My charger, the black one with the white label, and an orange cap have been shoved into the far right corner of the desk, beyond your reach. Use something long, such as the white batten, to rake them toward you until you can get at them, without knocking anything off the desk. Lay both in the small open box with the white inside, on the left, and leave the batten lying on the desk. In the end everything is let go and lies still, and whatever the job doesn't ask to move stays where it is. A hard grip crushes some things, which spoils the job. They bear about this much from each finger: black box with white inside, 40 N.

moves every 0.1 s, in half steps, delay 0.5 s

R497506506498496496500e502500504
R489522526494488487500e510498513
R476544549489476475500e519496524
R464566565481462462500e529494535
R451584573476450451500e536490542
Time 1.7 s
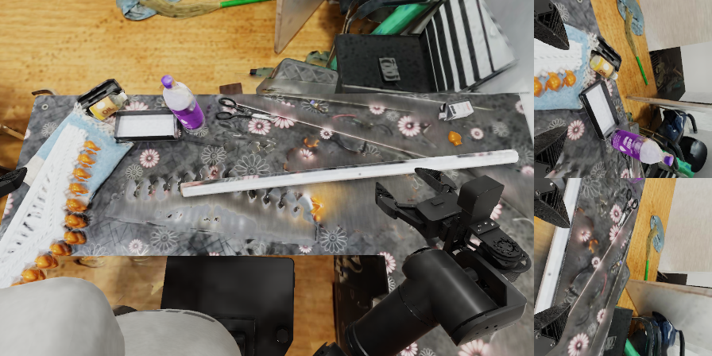C575 R574653294475559576594498533092e534645195 L356653304537557574590499456092e376642193

R442598568472442443500e538488545
R442612554470434437500e538484545
R450620533466430436500e536482544
R465620511464432436500e536482542
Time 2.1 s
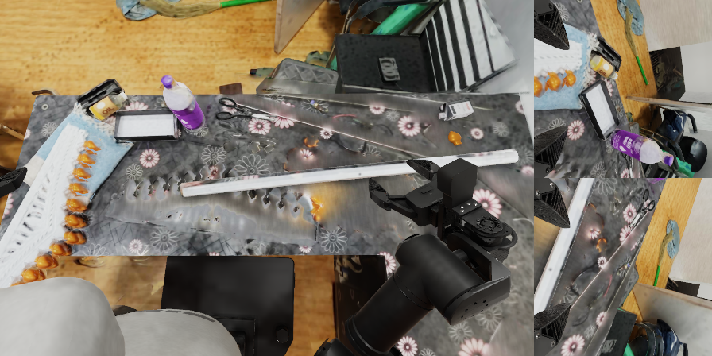C575 R570661302475570566586484549092e537644199 L356653304537557574590499456092e376642193

R481610492466434442500e531482534
R497596480469442450500e526484527
R509572477475458461500e521486522
R508542485483474478500e514490514
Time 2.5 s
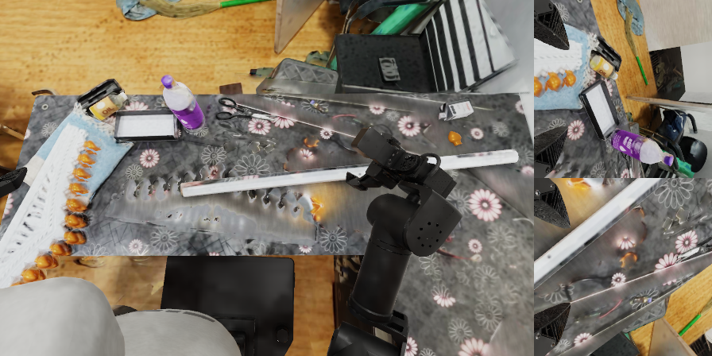C575 R561683313489591539542469585092e544642207 L356653304537557574590499456092e376642193

R503514496493490491500e505496507
hold
hold
hold
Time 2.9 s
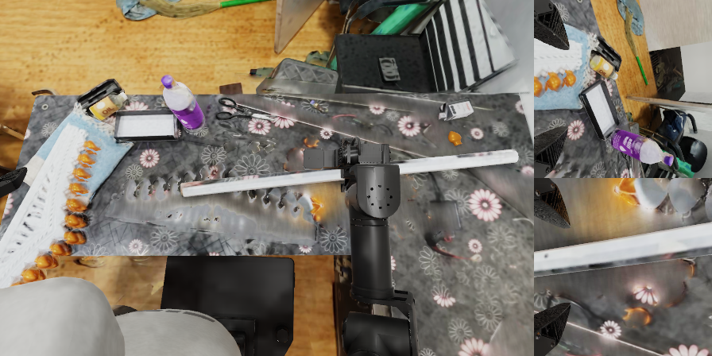C575 R559703310513598518494483598092e549639212 L356653304537557574590499456092e376642193

hold
R500516502e498500500
R500544502e494502501
R498554498e492504501
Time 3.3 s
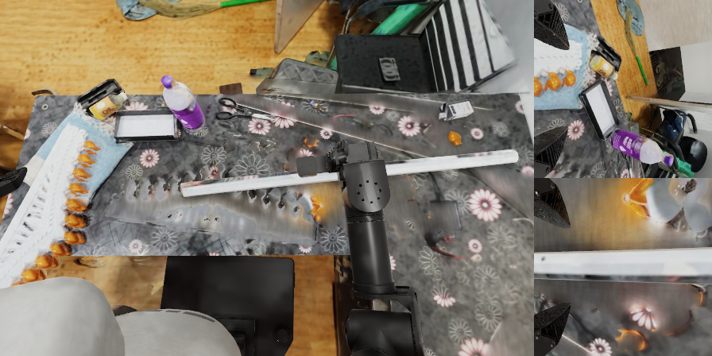C575 R560705309516598515489486598092e550638214 L356653304537557574590499456092e376642193

R495532495e494502499
R498508498
hold
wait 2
R500500500502500500460
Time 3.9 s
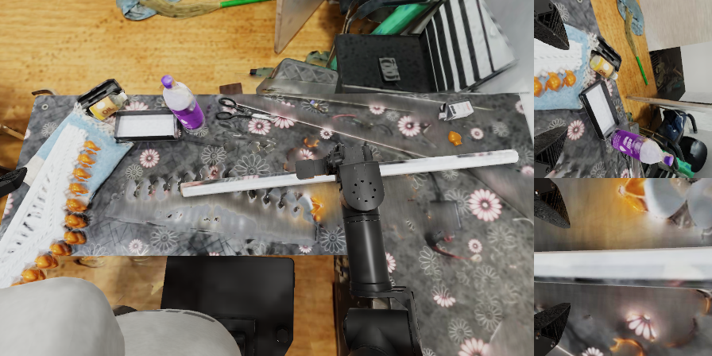C575 R559712309516598515489486598092e550638214 L356653304537557574590499456092e376642193

R500500500500500500460
R500502498500500500460
R500502500500500500460
R500502500500500500460
R500502498500500500460
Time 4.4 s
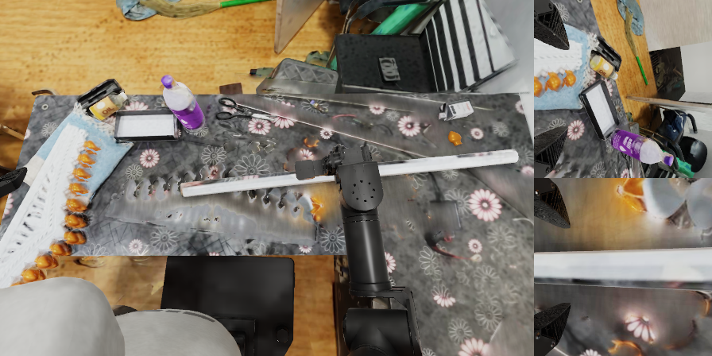C575 R559712309516597516489486598087e550638214 L356653304537557574590499456092e376642193

R500502498500500500460
R500502498498500500460
R498476498
R498450500
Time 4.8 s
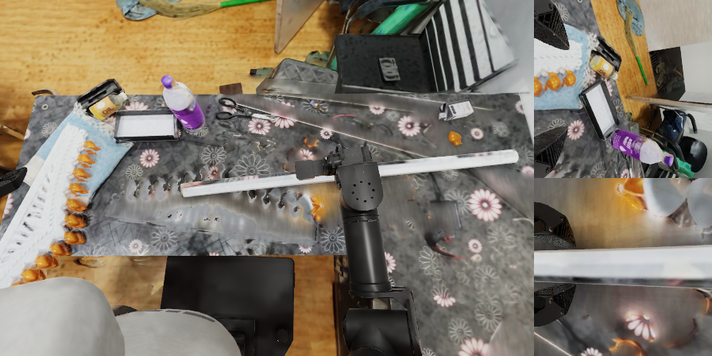C575 R559712310516597516489485598046e550638214 L356653304537557574590499456092e376642193

R497424523504488499490
R497416537504478499490
R492412549504472499490
R491416556502470500490
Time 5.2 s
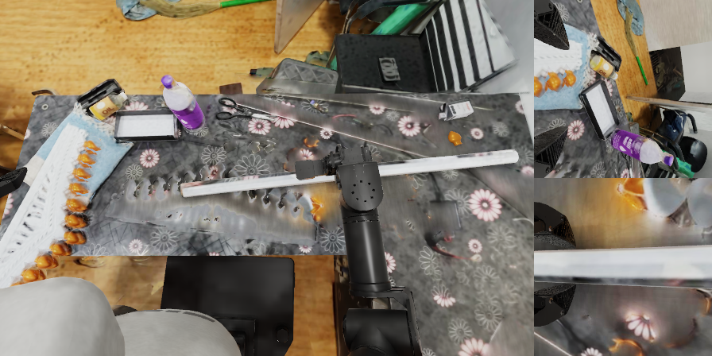C575 R559711308516598514489487599046e550638215 L356653304537557574590499456092e376642193

R492432547502474500490e534462544
R497448537502480500490e533466534
R502474518502488498490
R501490508
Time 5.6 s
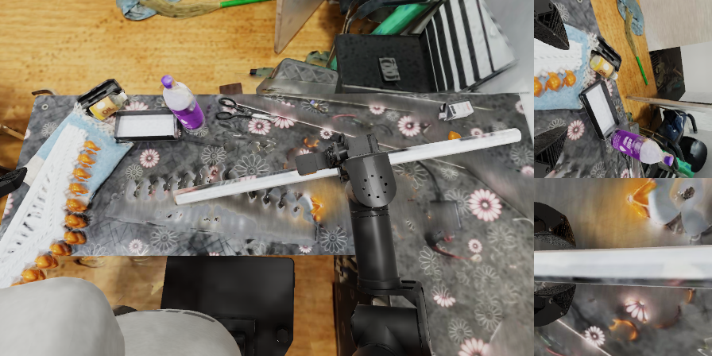C575 R557694315512598518473486595046e555634219 L356653304537557574590499456092e376642193

hold
hold
hold
R495508509e499498510
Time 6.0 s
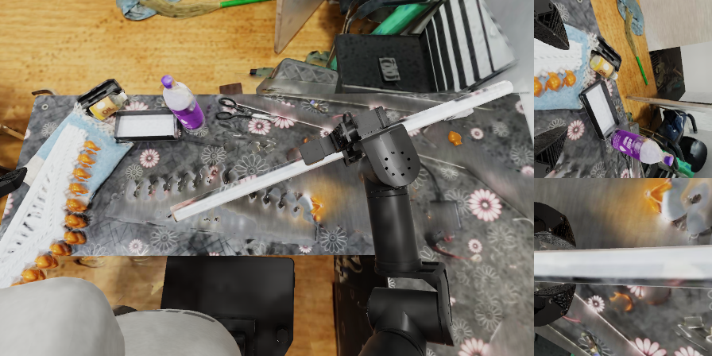C575 R555686321510597520462485591046e559629224 L356653304537557574590499456092e376642193

R486532530500494500490e494490529
R478556547498490502490e490482550
R481564553498490500490e490476560
R490556546498492498490e489476554
R500536528498494496490e493482537
R502512512e496492517
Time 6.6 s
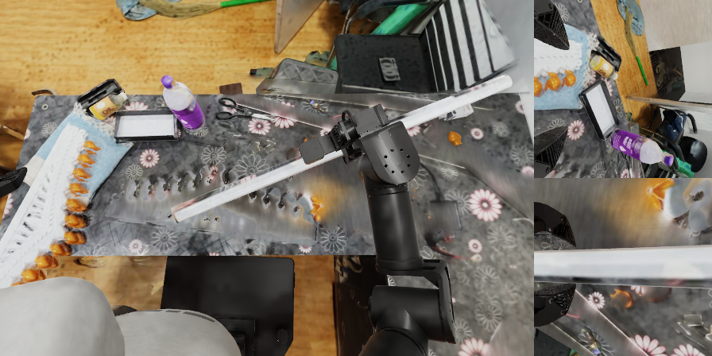C575 R554689324510597521460485590046e559628227 L356653304537557574590499456092e376642193

R499500504
hold
hold
hold
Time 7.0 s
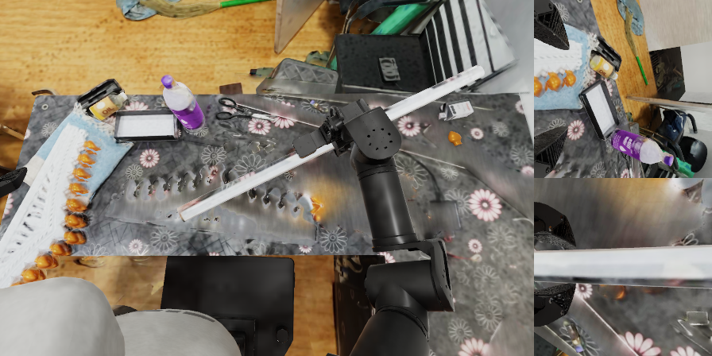C575 R552700332509598520454486588046e557625236 L356653304537557574590499456092e376642193

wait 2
R500512502
R500524502
R498530498500500502490
R498530498
R500528498
R498528498500502502490
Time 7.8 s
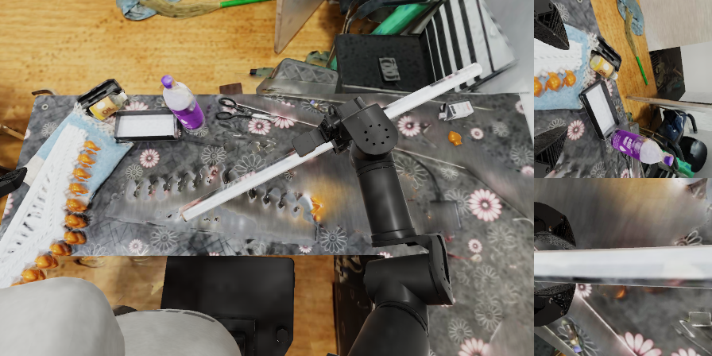C575 R552701333509598520454486588046e557624237 L356653304537557574590499456092e376642193

R498528498500506502490
R499526496498508500490
R497516494498512500490
R496506497500514500490
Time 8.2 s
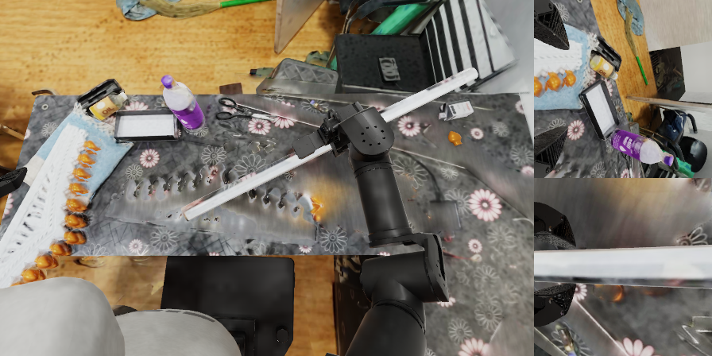C575 R552707333509598520455486588046e555624238 L356653304537557574590499456092e376642193

R495502495500516500490
R495502493500516502490
R493502491500516502490
R492504487500516500490
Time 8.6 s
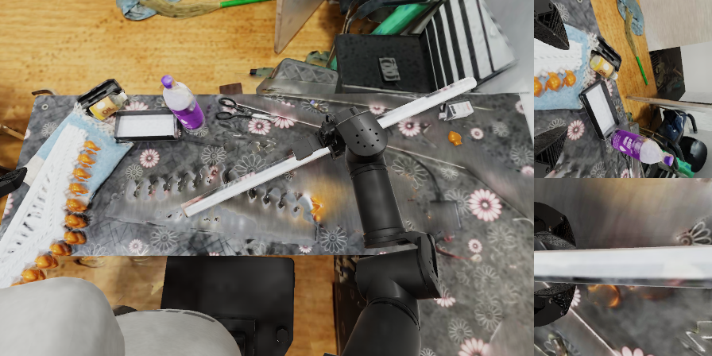C575 R552711333509598519460486591046e553626238 L356653304537557574590499456092e376642193

R488504485500516500490
R488504485500516500490
R488504483500514500490
R487502479500514502490
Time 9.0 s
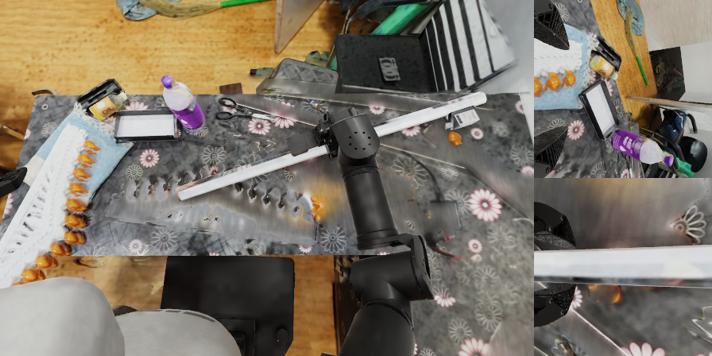C575 R551711332511598519471485595046e551628237 L356653304537557574590499456092e376642193

R485502478500516502490
R485504476498516500490
R481504474498514500490
R481502474500514500490
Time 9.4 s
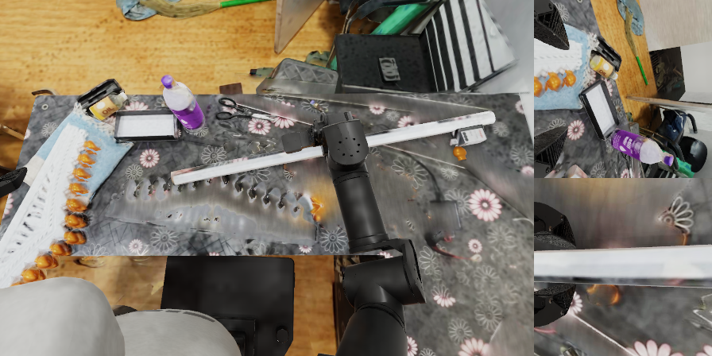C575 R550711330514597517482485597046e549631235 L356653304537557574590499456092e376642193

R485502478500510500490
R485504478500508502490
R485502476500510502490
R482504472498510500490
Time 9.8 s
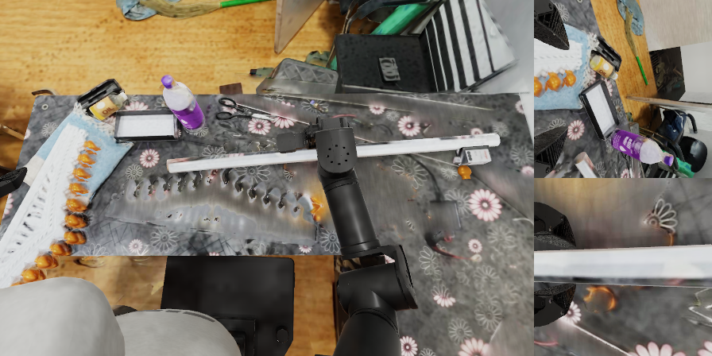C575 R547711325516598515494486599046e547634232 L356653304537557574590499456092e376642193

R486504482
R486504482500504500490
R485502476500508500490
R480504470500508500490
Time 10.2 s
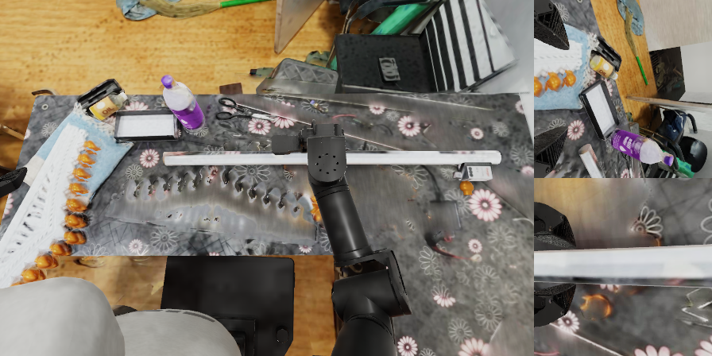C575 R544711321516598514502485599046e545636228 L356653304537557574590499456092e376642193

R483504478
R483504478498504502490
R485502476498506502490
R482502472500506500490
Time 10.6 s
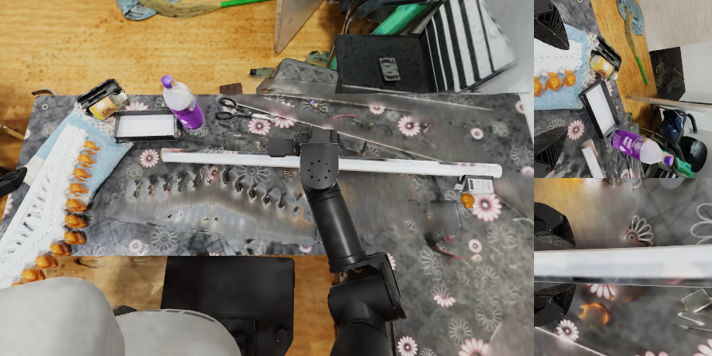C575 R542711317517598513507485599046e543638226 L356653304537557574590499456092e376642193

R485504478
R483506476500504500490e505502489
R483502476500506500490e507500489
R482504470498504500490
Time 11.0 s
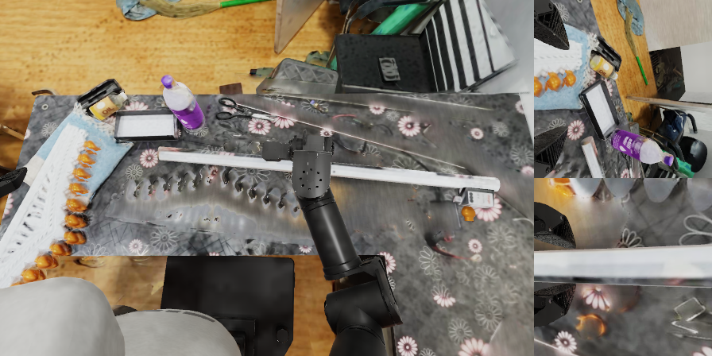C575 R539711313517598513511485598046e542639223 L356653304537557574590499456092e376642193

R485502478
R485504478500504500490
R483502476
R480504472498502502490
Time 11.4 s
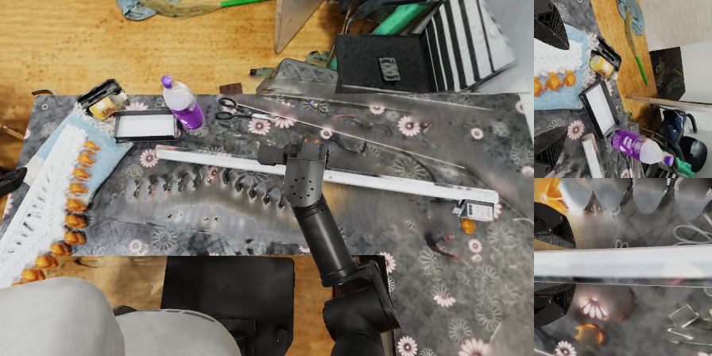C575 R536711309518598512515485598046e541640220 L356653304537557574590499456092e376642193

R485504478498502500490
R487502479500504500490
R485502480
R485504480e509498495
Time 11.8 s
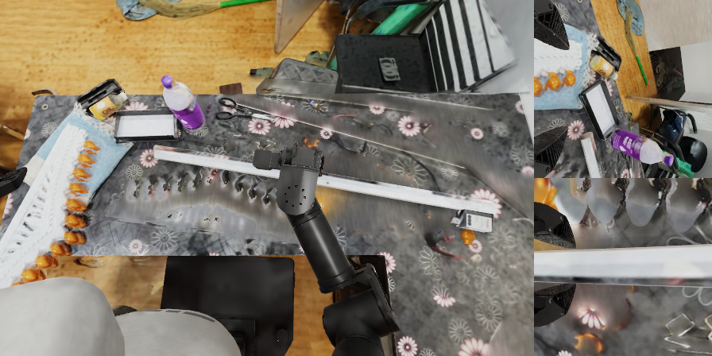C575 R533711305519597512518485597046e541641218 L356653304537557574590499456092e376642193

R488504481498502500490e510496499
R490502487
R493498493
R496498501
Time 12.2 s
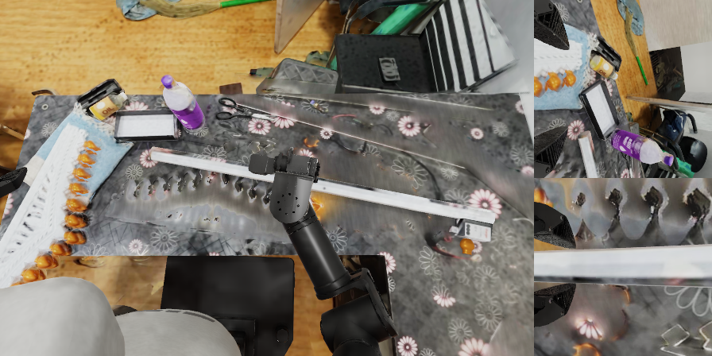C575 R531711302519597512520485597046e540642215 L356653304537557574590499456092e376642193

R499500504
R499502508500496500490
R497500508
R501500508500496498490
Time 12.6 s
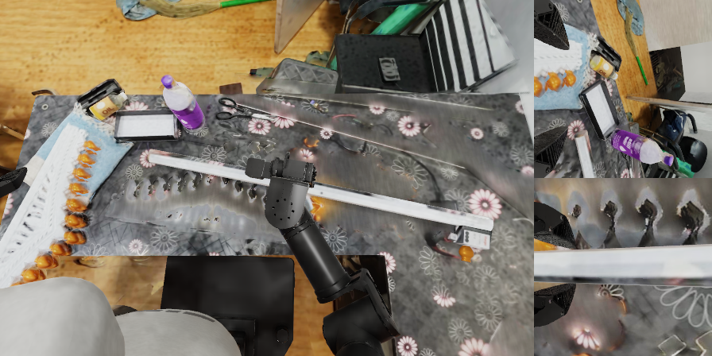C575 R529711299519598511521485597046e541642215 L356653304537557574590499456092e376642193

R501500510
R501500506e511492511
R499502506500496500490e513492510
R501502508
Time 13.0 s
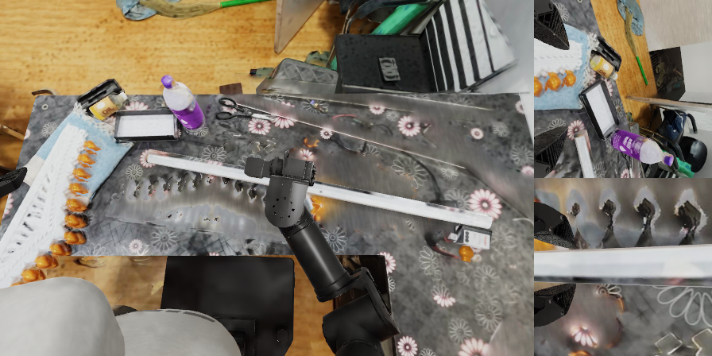C575 R529711300519598511519486597046e541642216 L356653304537557574590499456092e376642193

R501502510
R501504510500496500490
R499504510
R501502508502498498490
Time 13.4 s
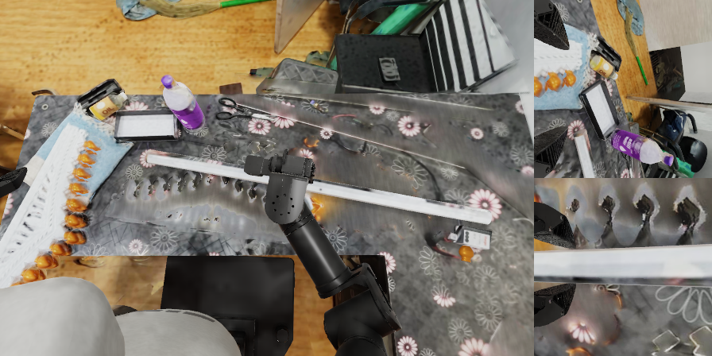C575 R529711302519598511517486598046e542641218 L356653304537557574590499456092e376642193

R502502504
Re506496503
Re508496503
hold
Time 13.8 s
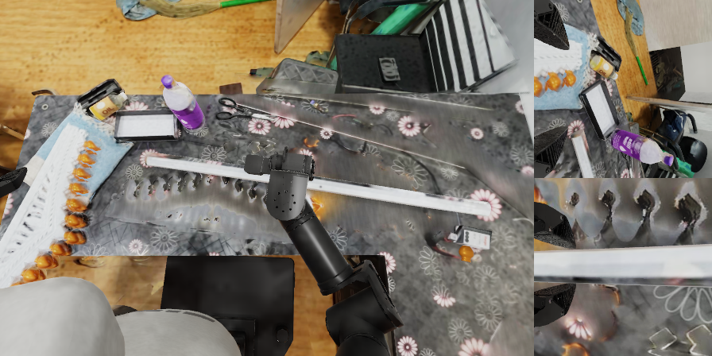C575 R529712304518598511515486598046e543640219 L356653304537557574590499456092e376642193

hold
hold
R500500500500498500531
R500500500500498500531
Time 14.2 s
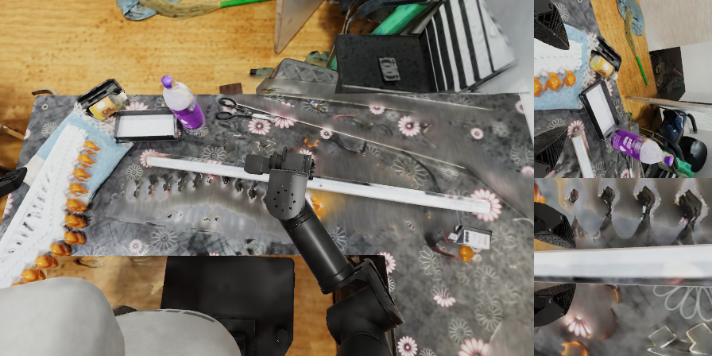C575 R529712304519597512515485598046e543640219 L356653304537557574590499456092e376642193

R500498500500500500527
R498498498500500500512
R500468498
R504438498
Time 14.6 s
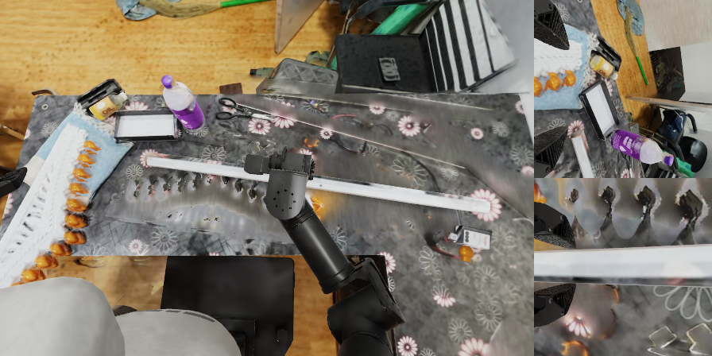C575 R529712304519597512514485598056e543640220 L356653304537557574590499456092e376642193

R537422505500500498500e550472514
R569424505498502496500e564462514
R591430504497504492500
R593436502497502492500
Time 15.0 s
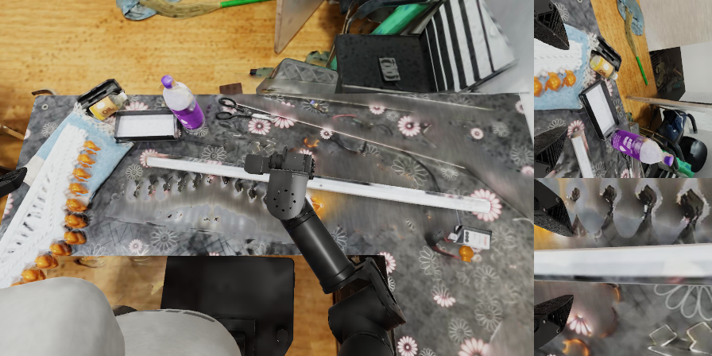C575 R529710304519597511514486598075e546638220 L356653304537557574590499456092e376642193

R581448502497502492500
R567456501497504494500
R532478500e531472506
R510492501e519482506
